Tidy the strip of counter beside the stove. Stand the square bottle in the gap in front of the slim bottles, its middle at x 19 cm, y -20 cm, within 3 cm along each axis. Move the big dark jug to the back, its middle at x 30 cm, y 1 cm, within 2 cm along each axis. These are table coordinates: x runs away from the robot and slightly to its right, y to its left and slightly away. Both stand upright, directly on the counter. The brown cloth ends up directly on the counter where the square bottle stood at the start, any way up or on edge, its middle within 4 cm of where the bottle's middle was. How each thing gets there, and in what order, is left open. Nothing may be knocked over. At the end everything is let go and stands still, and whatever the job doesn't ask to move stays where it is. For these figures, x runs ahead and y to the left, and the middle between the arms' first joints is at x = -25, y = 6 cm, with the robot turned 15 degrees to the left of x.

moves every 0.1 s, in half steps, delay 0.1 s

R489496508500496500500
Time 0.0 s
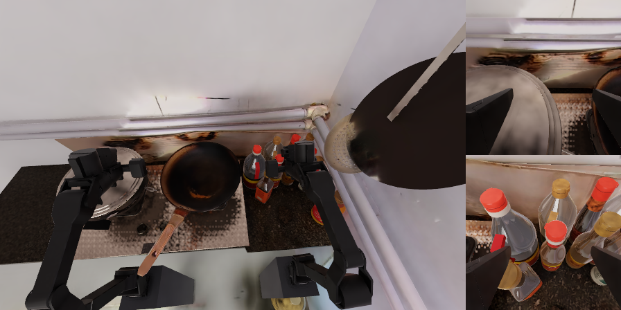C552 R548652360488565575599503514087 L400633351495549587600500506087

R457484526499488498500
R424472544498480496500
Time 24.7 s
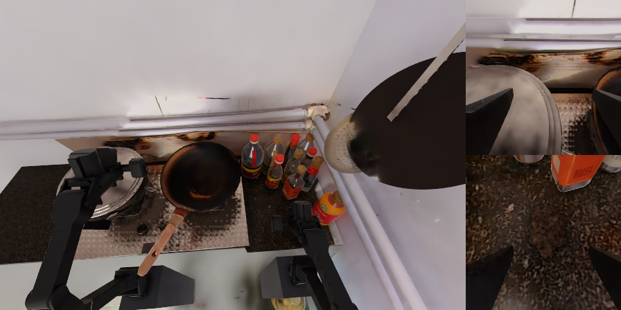C552 R559707321500584554600500501082 L400633351495549587600500506087

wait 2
R500508509
R500518516500504500500
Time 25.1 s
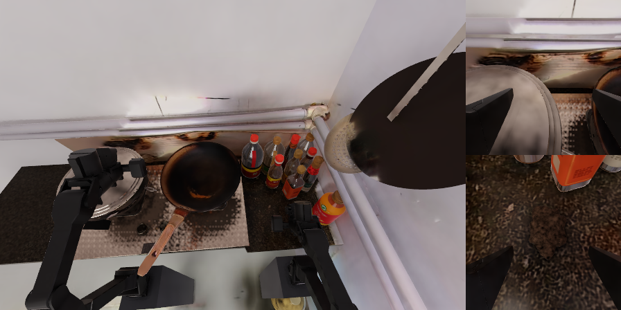C552 R559707321500584554600500501082 L400633351495549587600500506087

R501522518
R499518512
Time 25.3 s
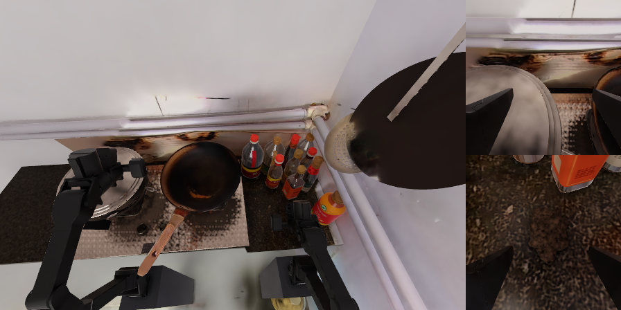C552 R559709323500584555600500500082 L400633351495549587600500506087

R501516511498504501500
R499514512
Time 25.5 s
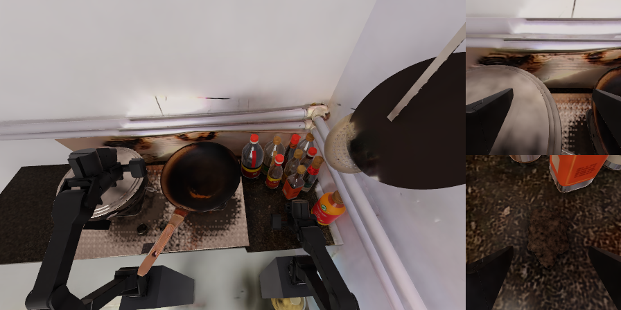C552 R559711324501584554600500499082 L400633351495549587600500506087

R499516512
R500516509500502500500
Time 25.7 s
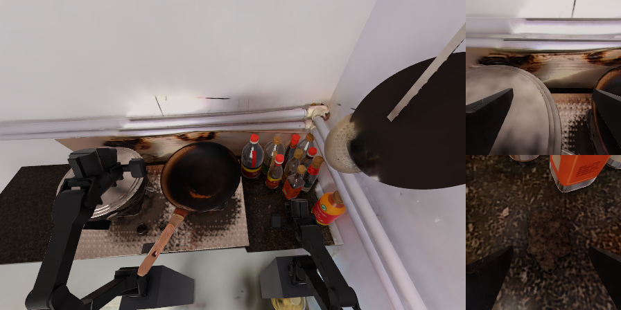C552 R559713325501584554600501498082 L400633351495549587600500506087

R502514508
R500510509
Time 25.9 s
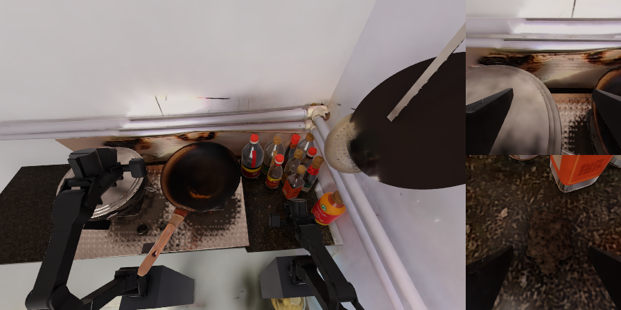C552 R559714326501584554600500498082 L400633351495549587600500506087

R500510509500502500500
R499510507
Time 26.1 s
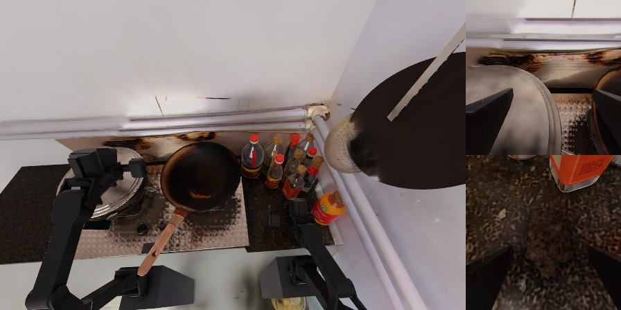C552 R559715327501584554600500497082 L400633351495549587600500506087

R502508504
R502508504500502500500
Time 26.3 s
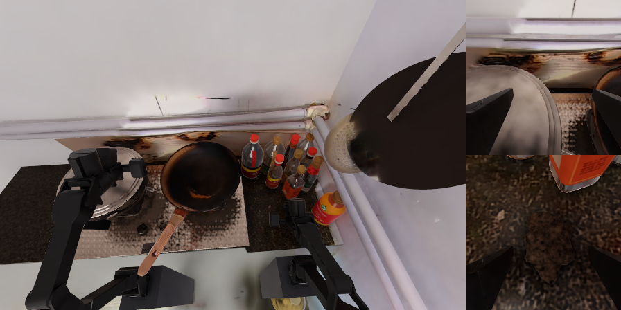C552 R559716327501584554600501497082 L400633351495549587600500506087

R500508504
R500508504
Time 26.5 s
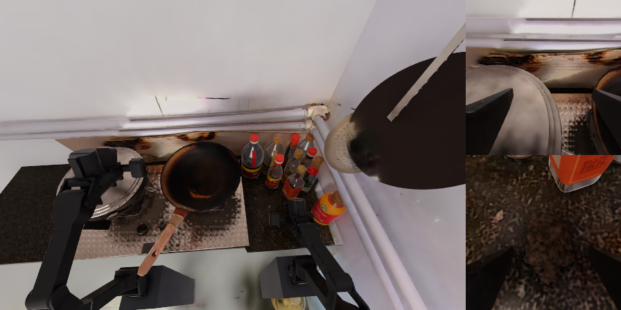C552 R559716328502584554600500496082 L400633351495549587600500506087

R501508506500502500500
R500508504
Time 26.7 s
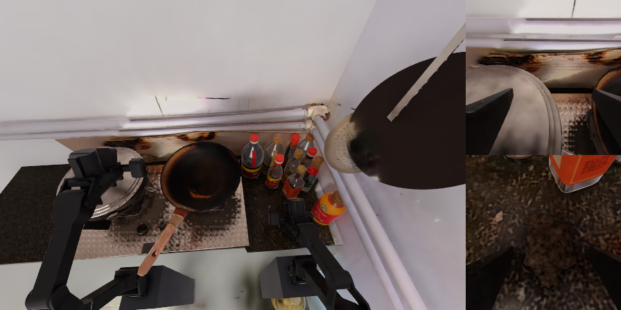C552 R559717328502584554600500496082 L400633351495549587600500506087

R500508504
R500508504500502500500
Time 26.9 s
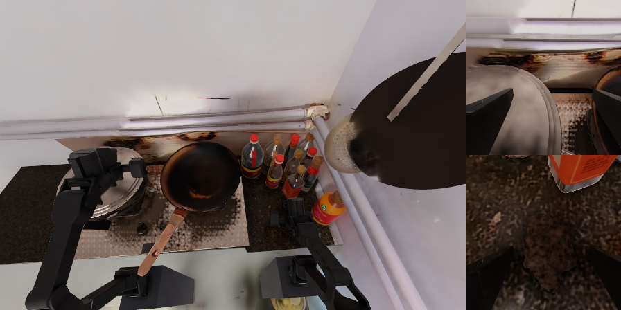C552 R559718329502584554600500495082 L400633351495549587600500506087

R500510504
R500510504
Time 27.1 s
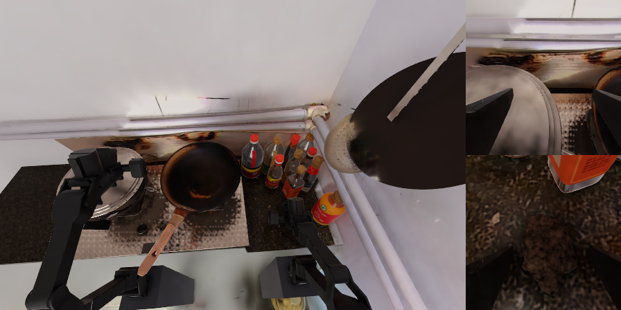C552 R559718329503584554600500495082 L400633351495549587600500506087

R501506502
hold
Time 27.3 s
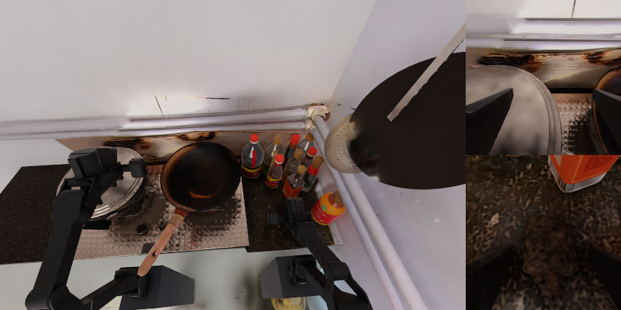C552 R559719330503584555600500494082 L400633351495549587600500506087

hold
hold
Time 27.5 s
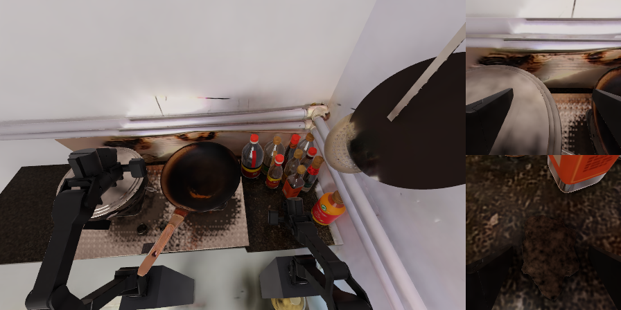C552 R559719330503584554600500494082 L400633351495549587600500506087

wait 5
R498502501500502500495
R500504500499502498495
R501502502500500500492
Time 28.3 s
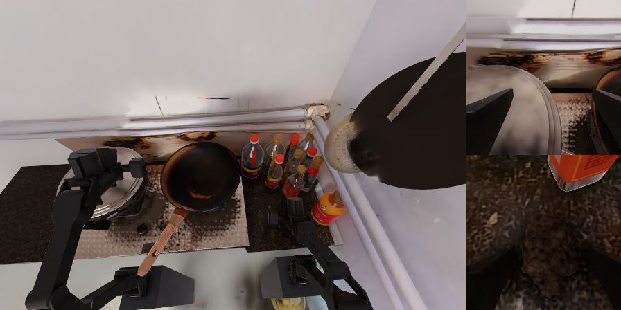C552 R559719330503584554600500494076 L400633351495549587600500506087

R501500502500500500492
R498500501500500500492
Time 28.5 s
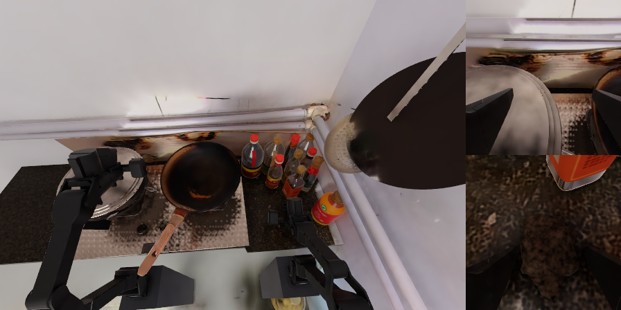C552 R560720330504584554600500493068 L400633351495549587600500506087

R498500501500500500492
R500498500500500500492
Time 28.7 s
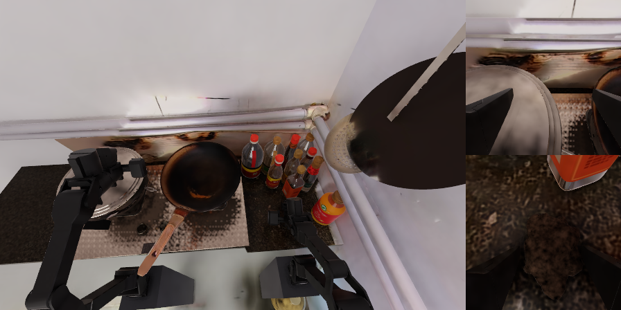C552 R559720330503584554600500494062 L400633351495549587600500506087

R500498500500500500492
R499498503500500500492
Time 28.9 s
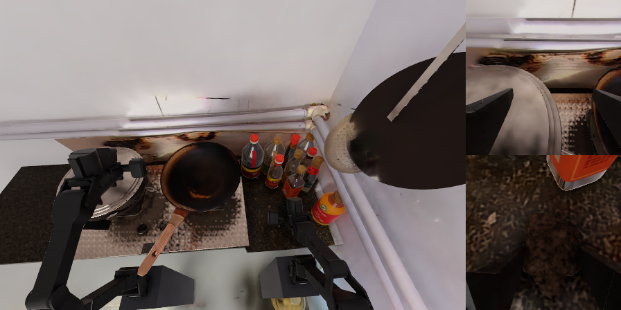C552 R559720330504584554600500494055 L400633351495549587600500506087

R498500501500500500492
R500500500500500500492
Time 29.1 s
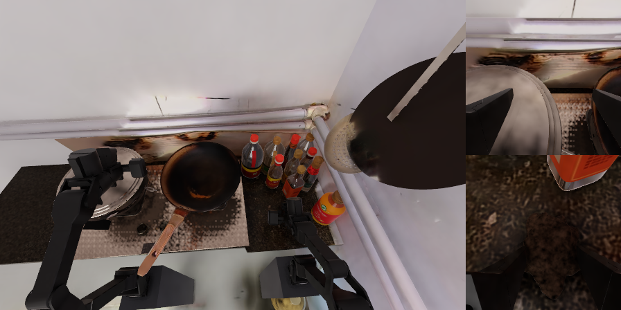C552 R559720330503584554600500494051 L400633351495549587600500506087

R500500500500500500495
R500500500500500500492
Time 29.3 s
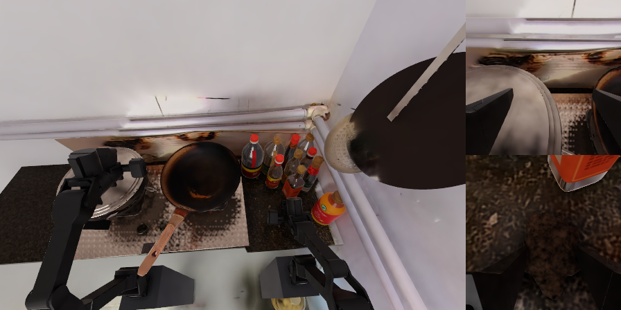C552 R559720330504584554600500494049 L400633351495549587600500506087

R500502500500500500495
R500500500500500500495
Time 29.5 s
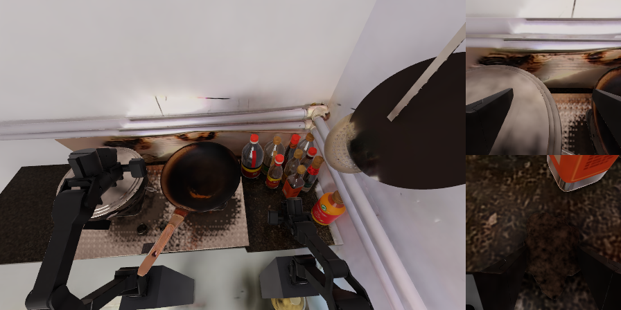C552 R559720330504584554600500494049 L400633351495549587600500506087

R495490498500498500506
R490478499
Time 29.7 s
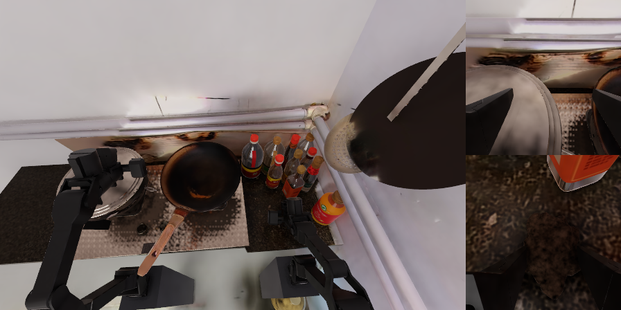C552 R559719330503584554600500494049 L400633351495549587600500506087

R486474499
R487474498
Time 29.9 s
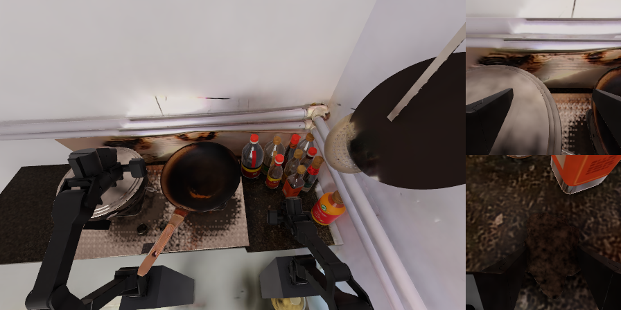C552 R558717329503584554600500495049 L400633351495549587600500506087

R480484502500496500500
R476490506500494500500
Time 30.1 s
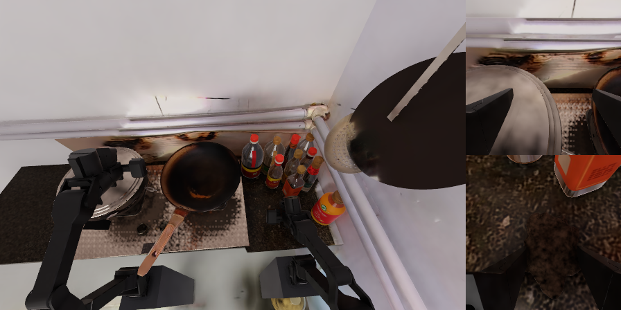C552 R556715329503584554600500495049 L400633351495549587600500506087

R472494506500492500500
R473494508500494500500
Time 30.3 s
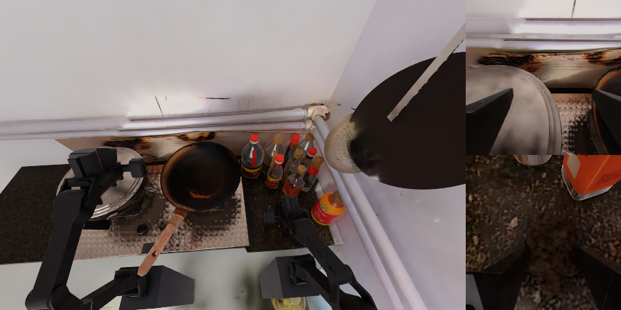C552 R554714330502584554600499498049 L400633351495549587600500506087

R472494506500494500500
R470494507500494500500
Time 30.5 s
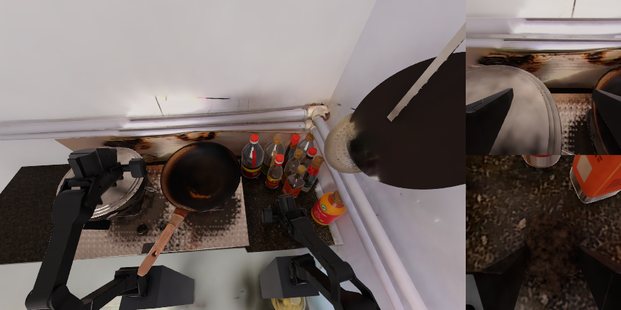C552 R551714331500584554600499500049 L400633351495549587600500506087

R470494507501494502500
R480496504
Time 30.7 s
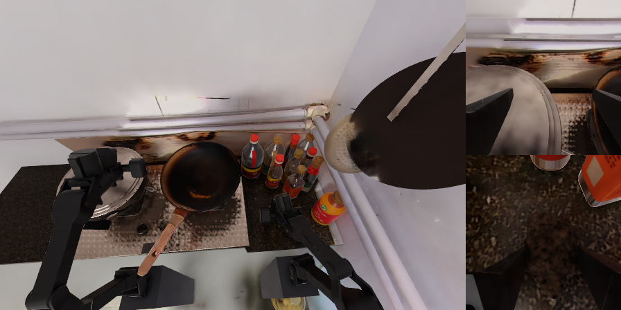C552 R548713331499584554600499502049 L400633351495549587600500506087

R484496513500494500500
R484498520500490500500
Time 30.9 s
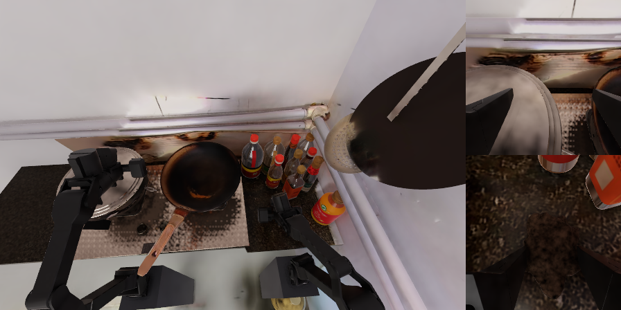C552 R546713332498584554600500504049 L400633351495549587600500506087

R480500522500488500500
R480500522500488500500
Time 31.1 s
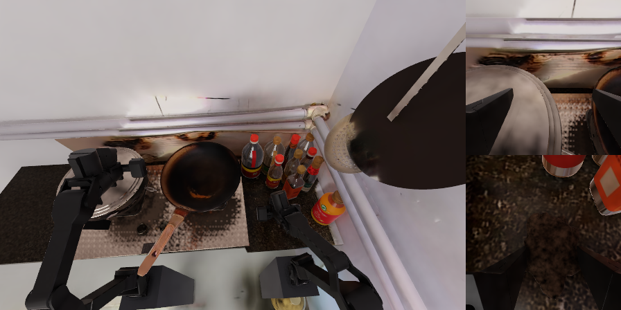C552 R545713334497584554600499507049 L400633351495549587600500506087

R479498525501490502500
R478498523500490500500
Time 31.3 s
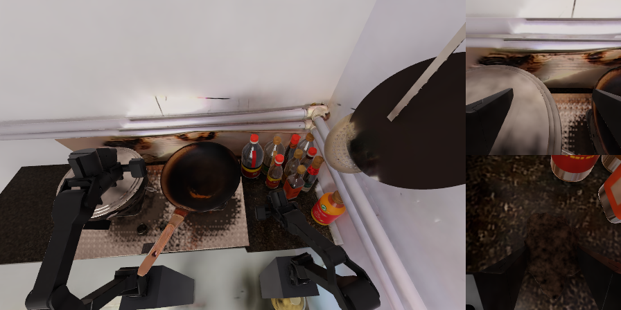C552 R543713336495584553599500511049 L400633351495549587600500506087

R478498523500490500500
R484500525500488500500
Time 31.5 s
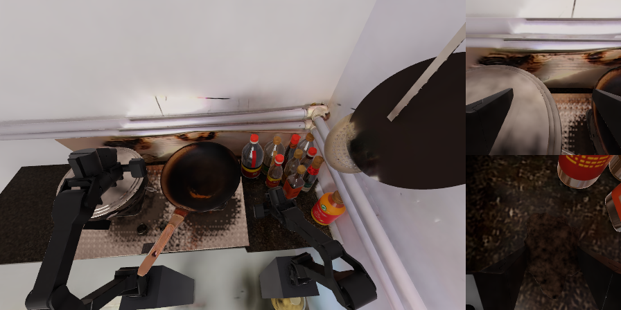C552 R540713339492585553599500515049 L400633351495549587600500506087

R488502525500488500500
R488502525501490502500
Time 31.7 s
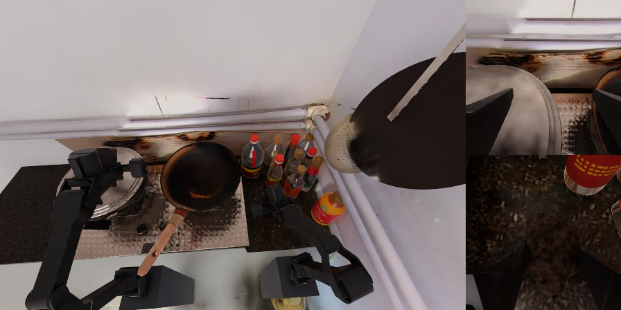C552 R539713341490585553598500518049 L400633351495549587600500506087

R488504520500492500500
R492502518500492500500
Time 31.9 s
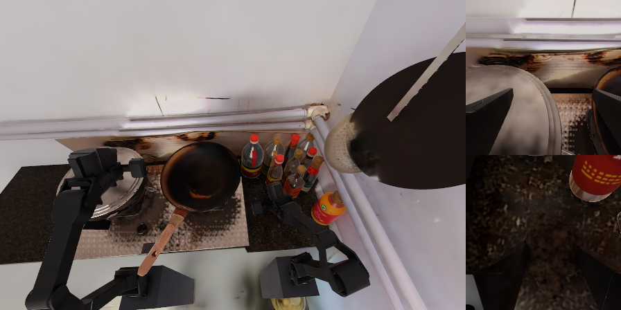C552 R538713343488584552598500522049 L400633351495549587600500506087

R492502515500492500500
R494502515500494500500
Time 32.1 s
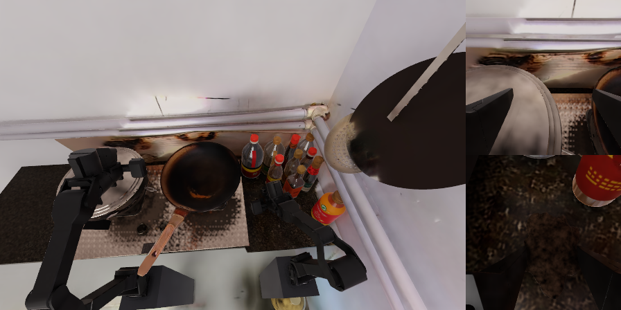C552 R538714345487585552597500524049 L400633351495549587600500506087

R492500515501494502500
R493500513
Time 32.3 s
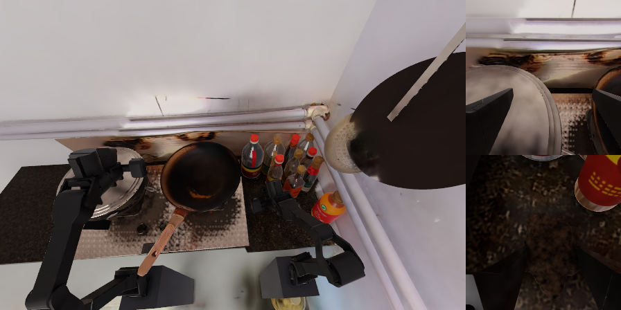C552 R537714346486585552597500526049 L400633351495549587600500506087

R495502512500496500500
R496500509
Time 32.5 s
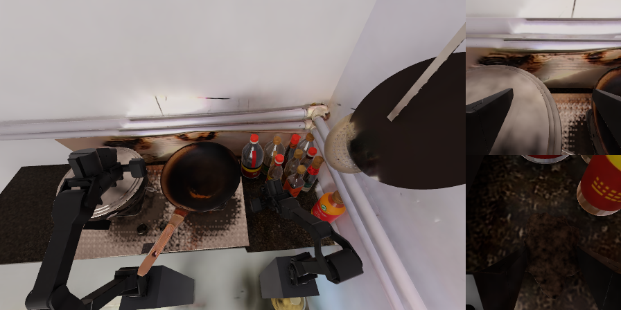C552 R536714348485584551596501527049 L400633351495549587600500506087

R497504506500496500500
R496506505
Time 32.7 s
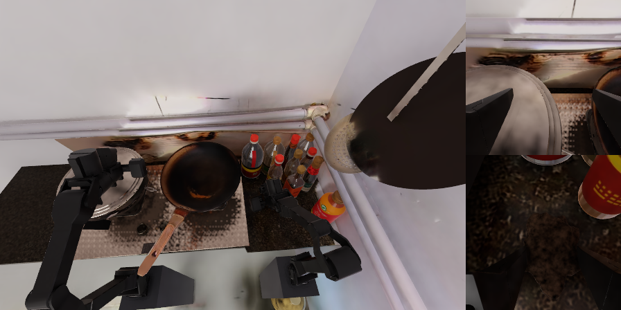C552 R536714349485584551596500528049 L400633351495549587600500506087

R496508502
R496508502
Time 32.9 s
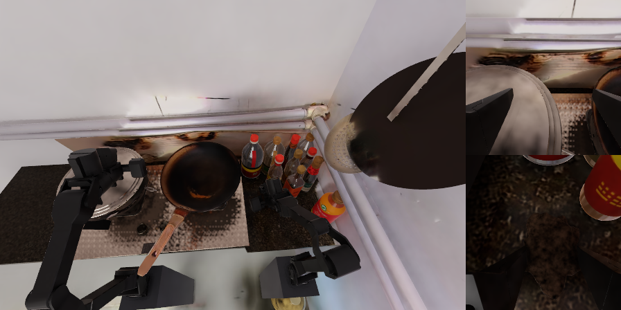C552 R536715349484584551596500530049 L400633351495549587600500506087

R497508504
R497510504500498500500
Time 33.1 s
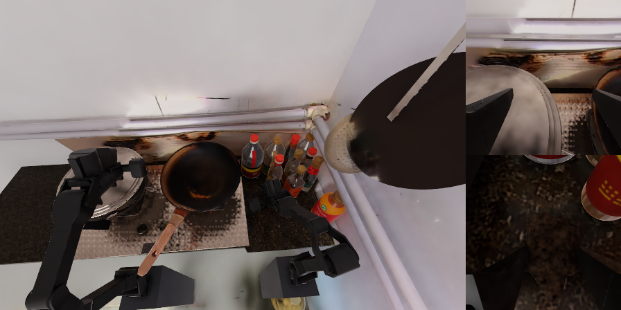C552 R535716349484584551595500530049 L400633351495549587600500506087

R497508504
R497508504
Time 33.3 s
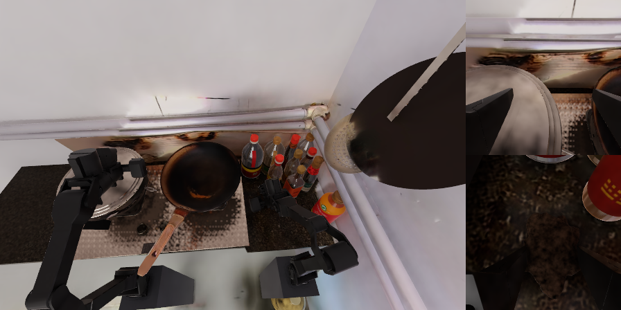C552 R535717350484584551595500530049 L400633351495549587600500506087

R498510501
R497510504500498500500
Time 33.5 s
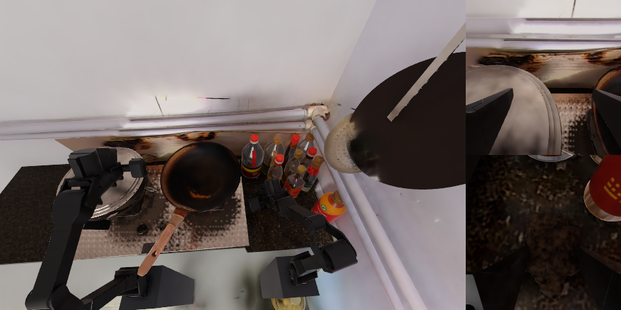C552 R535717350484584551595500530049 L400633351495549587600500506087

R496506502
hold
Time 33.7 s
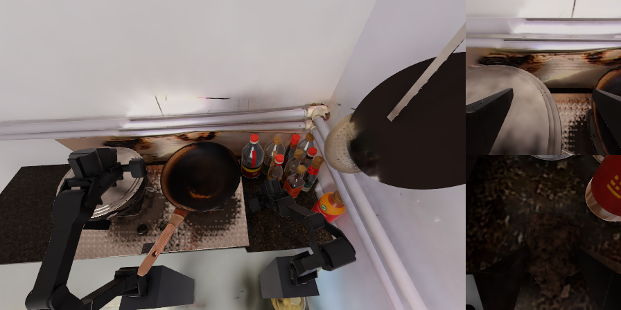C552 R535718350483584551595500531049 L400633351495549587600500506087

hold
hold
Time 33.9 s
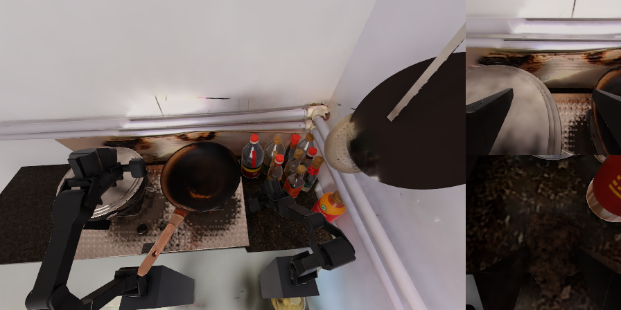C552 R535718350483585551595500531049 L400633351495549587600500506087

hold
R499500498500500500516
R500500500500500500516
R500500500500500500509
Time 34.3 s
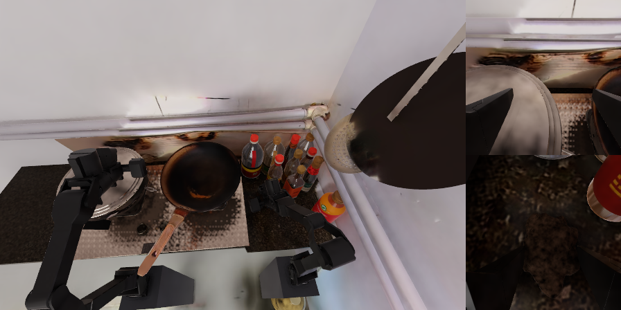C552 R535718350483585551595500531062 L400633351495549587600500506087

hold
hold
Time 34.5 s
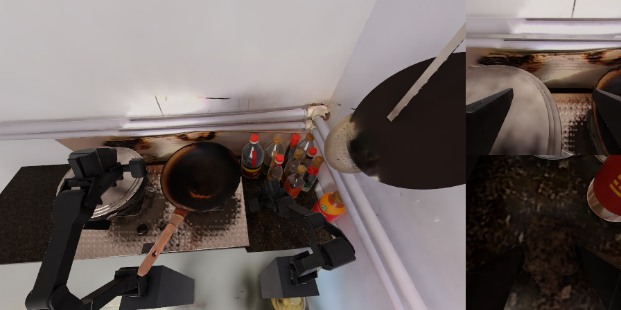C552 R535718350483584551595500531064 L400633351495549587600500506087

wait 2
R500488496
R501476493
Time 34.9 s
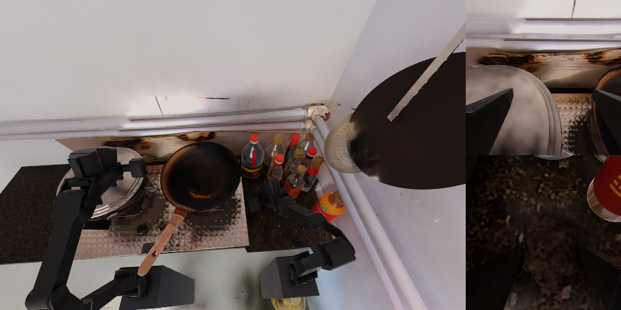C552 R535718350483585551595500531064 L400633351495549587600500506087

R502470492
R501472490
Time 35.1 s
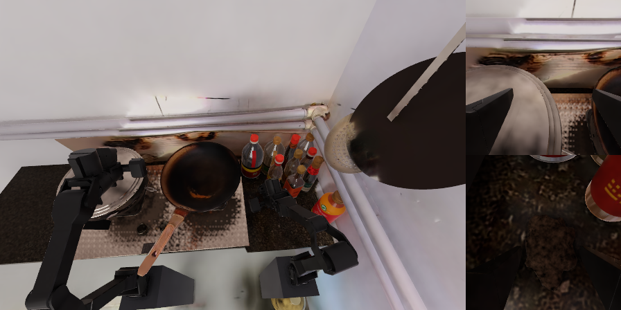C552 R535715349483585551595500531064 L400633351495549587600500506087

R499478494
R500480491
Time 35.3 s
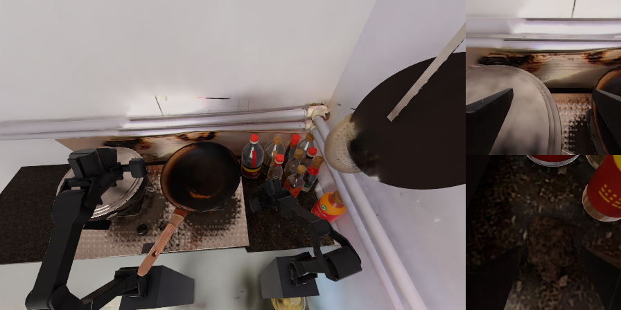C552 R535713348483585550595500531064 L400633351495549587600500506087

R501478486497500499500
R501476481
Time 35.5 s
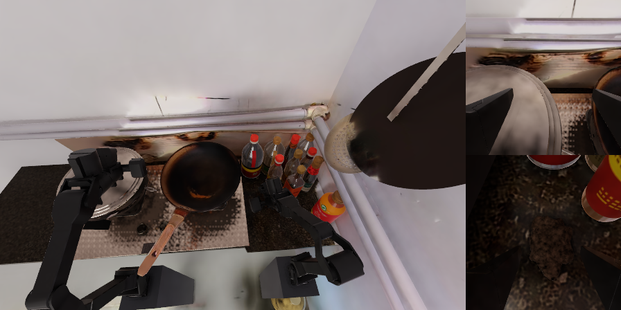C552 R535711347483585550595501532064 L400633351495549587600500506087

R499476482497500499500
R502476483
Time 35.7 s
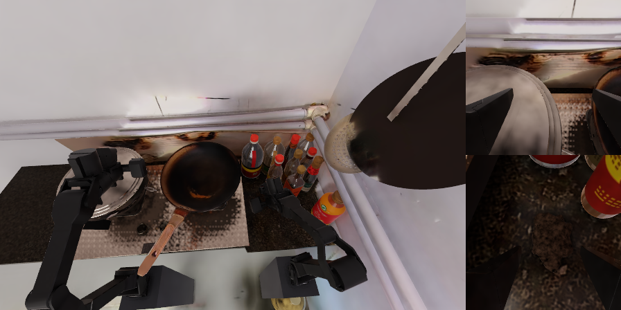C552 R535708345483586549595501532064 L400633351495549587600500506087

R502476483497500499500
R501476481496500497500
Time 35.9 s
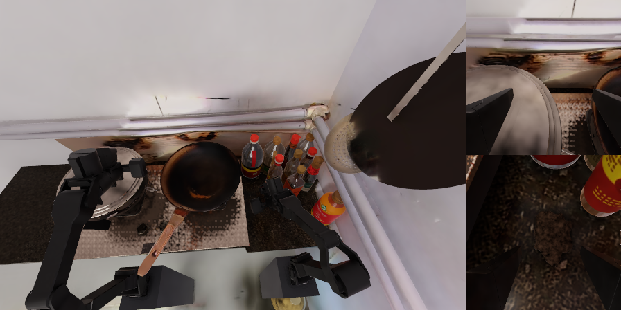C552 R535707343483586549595501532064 L400633351495549587600500506087

R500482487
R500482487497500499500
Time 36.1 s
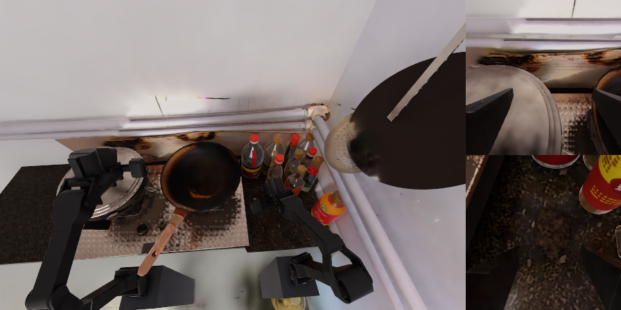C552 R535704341484587547595500532064 L400633351495549587600500506087

R502480483
R501476481497498499500
